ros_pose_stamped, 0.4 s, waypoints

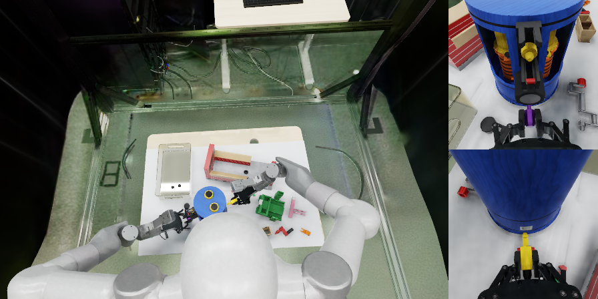R 348 -40 39, -25 66 -71, 94 34 -1, 16. L 273 169 60, 31 -81 -50, -94 -35 0, 14. Camera 30 4 1229, 43 -1 -90, -6 -100 -2
right_pose: {position: {x: 0.3476, y: -0.0395, z: 0.0390}, orientation: {x: -0.530, y: -0.756, z: -0.218, w: 0.316}}
right_gripper: {position: 0.0155}
left_pose: {position: {x: 0.2733, y: 0.1689, z: 0.0604}, orientation: {x: 0.711, y: -0.494, z: 0.412, w: 0.283}}
left_gripper: {position: 0.0142}

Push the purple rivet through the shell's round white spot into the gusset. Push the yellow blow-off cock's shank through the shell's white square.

right_pose: {position: {x: 0.3477, y: -0.0363, z: 0.0405}, orientation: {x: -0.530, y: -0.756, z: -0.219, w: 0.315}}
right_gripper: {position: 0.0000}
left_pose: {position: {x: 0.2748, y: 0.1661, z: 0.0605}, orientation: {x: 0.711, y: -0.494, z: 0.412, w: 0.283}}
left_gripper: {position: 0.0000}
